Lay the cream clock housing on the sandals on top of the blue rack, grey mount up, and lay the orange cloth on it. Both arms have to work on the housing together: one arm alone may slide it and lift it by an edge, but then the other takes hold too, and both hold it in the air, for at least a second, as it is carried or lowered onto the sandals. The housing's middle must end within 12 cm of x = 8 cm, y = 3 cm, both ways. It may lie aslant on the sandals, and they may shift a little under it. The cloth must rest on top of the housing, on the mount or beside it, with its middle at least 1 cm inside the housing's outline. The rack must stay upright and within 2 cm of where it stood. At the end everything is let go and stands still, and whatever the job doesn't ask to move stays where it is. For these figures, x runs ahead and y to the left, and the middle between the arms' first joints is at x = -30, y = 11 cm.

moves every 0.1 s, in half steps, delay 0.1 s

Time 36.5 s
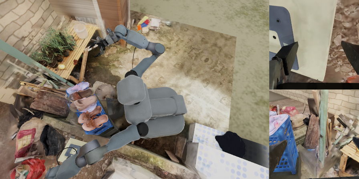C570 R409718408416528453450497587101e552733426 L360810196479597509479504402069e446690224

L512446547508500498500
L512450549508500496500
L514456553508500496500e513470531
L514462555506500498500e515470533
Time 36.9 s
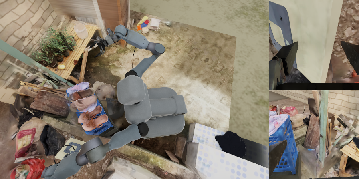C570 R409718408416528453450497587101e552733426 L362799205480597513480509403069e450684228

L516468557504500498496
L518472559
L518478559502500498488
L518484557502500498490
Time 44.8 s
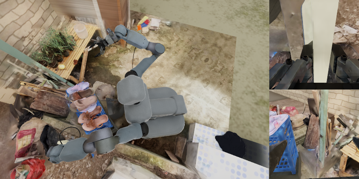C570 R409718408416528453450497587101e552733426 L370784229478597508476503403020e466667239

L494426492495500516490
L496422492495500518490
L498450494498500512490
L500480496
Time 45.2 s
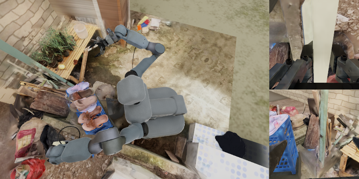C570 R409718408416528453450497587101e552733426 L369772228468595506476498403020e473663238

L502498496
L500496496
L498494494
L498494494
L498494496
L498494496
L498494496
L498494496
L498494496
L498496496
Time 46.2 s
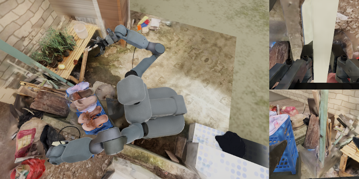C570 R409718408416528453450497587101e552733426 L370772228468595506476498403020e475663238

hold
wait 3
R495492472508492512494 L488466504511498516490
R488486443513482525494 L476434509523494533490
R489486428515478529491 L478418511528490539490
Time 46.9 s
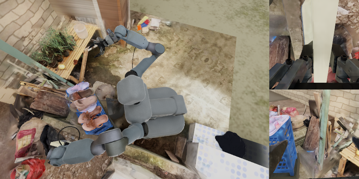C570 R408716403417523449446488583097e551735427 L366764228456589513478503403020e480662235

R491486428517480529494 L481422519529490537490
R493484428519482529491 L485424525531488535490
R493484428519482529494e465546527 L487426529533488533490e566504451
R495482428517482529491e461546528 L491430532535488529490e562508454
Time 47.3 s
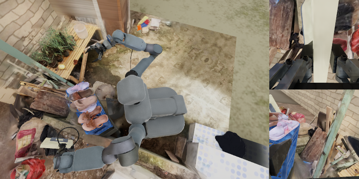C570 R405713389420514441441465572087e546741431 L361748232433570525484519403020e494661226

R497478426517480531494 L492430540537486527490
R497482426519480531491 L496432542537484525490
R497484426517482529494 L502436544537484521490
R499484426515482529491 L508438544539484516490
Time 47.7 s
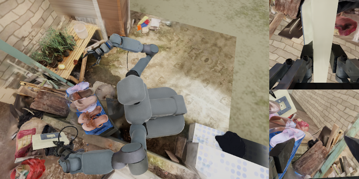C570 R404709374427505432442444559077e539747436 L359732239418547531490543410020e505662219

R501484426517480529493 L512436547541484514490
R507486426515480531492 L520432545544484510490
R511484428513480533495e453514520 L528432547544486506490
R513488428513480531495e453512520 L538426546546490502490
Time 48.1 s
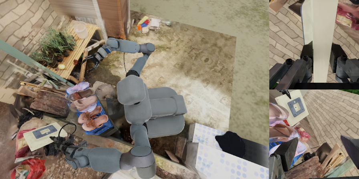C570 R405705360436498423450425544068e530748441 L362718246410531532497569427020e515664216

R515488427513480531500 L546426546546494500490
R515492427513482531500 L554430544546498496490
R515494427513480531500 L562434547546502492490e570520493
R513494426511480530500 L574442545542508490490e572528489
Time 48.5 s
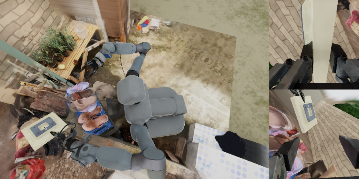C570 R408703345449492415464411530065e519748444 L372704254410522538503590456020e528669212

R509494426509480530500 L582450543538512490490
R505496420509480528500 L592462542537518487490
R501498418509480528500 L600468546533526485490
R495496416507480526500 L604478542525530487490
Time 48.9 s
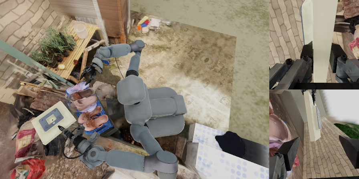C570 R409702329463488408482403519065e504746448 L391696263419519555510597480020e541677208

R487496415505480524500 L604482540518532491490
R490498450504488512500 L561490522510520496490e524556455
R495502486 L518494505504506500490e503534466
L504496504
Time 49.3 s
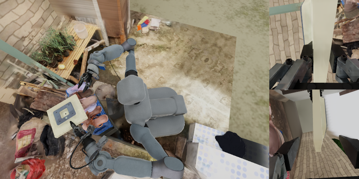C570 R408701318472488405491402515065e490743449 L404695267428518567512598486020e548685202

L502494506
L502498504
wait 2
R491496468
R481492435
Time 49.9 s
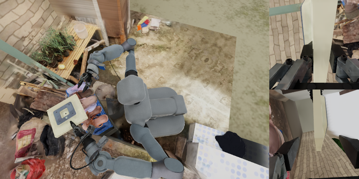C570 R406701317471488405491402516065e486742448 L404694268428518567512598486020e548686201

R487492427
R490494440
R490492446
R488492445
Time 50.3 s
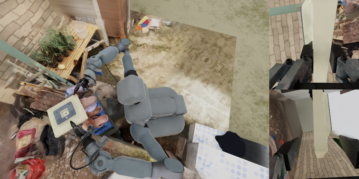C570 R403700303472488405490402515065e473740446 L404694268428518567511598486020e548686201

R493494468
R500496490
R500496500498500502460
R500498500498500502460
